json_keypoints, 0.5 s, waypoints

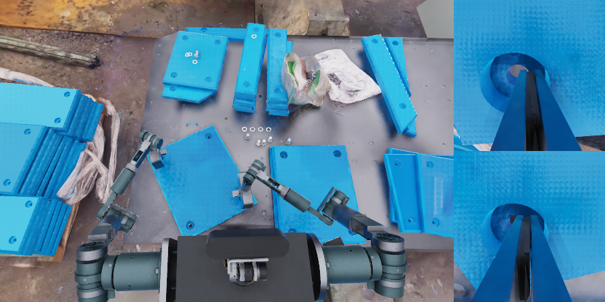R 303 -52 46, -4 2 -100, 99 11 -4, 0. L 507 372 41, -3 -1 -100, -93 -36 3, 0. Camera 27 42 1396, 36 -2 -93, -3 -100 1
{"right": {"points": [308.5, -54.9, 165.8, 293.5, -53.3, 46.4, 313.3, -51.0, 45.6]}, "left": {"points": [510.7, 372.5, 161.0, 497.3, 367.9, 41.4, 515.9, 375.1, 40.7]}}

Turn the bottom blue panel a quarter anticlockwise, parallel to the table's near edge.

{"right": {"points": [328.7, -69.8, 164.8, 313.5, -67.8, 45.4, 333.4, -67.1, 44.5]}, "left": {"points": [488.9, 376.3, 161.4, 475.3, 371.5, 41.8, 493.3, 380.3, 41.1]}}
